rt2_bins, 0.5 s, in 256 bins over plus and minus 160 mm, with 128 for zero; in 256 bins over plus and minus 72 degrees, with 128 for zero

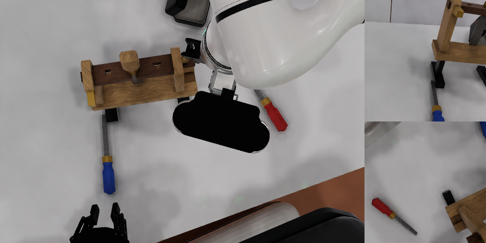R 342 -79 246, 21 -5 -98, 64 76 10, 34. L 220 159 88, 71 -36 -60, -33 -93 17, 29. Camera 163 46 923, 17 -7 -98, -41 -91 0

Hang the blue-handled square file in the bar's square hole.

0 112 67 109 133 147 98 119 120 130 104 143 117 130 137
